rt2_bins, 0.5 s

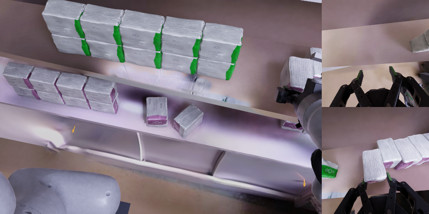R 372 -206 375, 73 -1 -68, -2 -100 0, 67. L 347 658 404, 48 0 -88, 2 -100 1, 88. Camera -120 53 1046, 49 10 -87, 21 -98 0

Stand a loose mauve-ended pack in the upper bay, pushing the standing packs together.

0 105 129 122 129 164 132 58 128 128 128 128 128 128 0
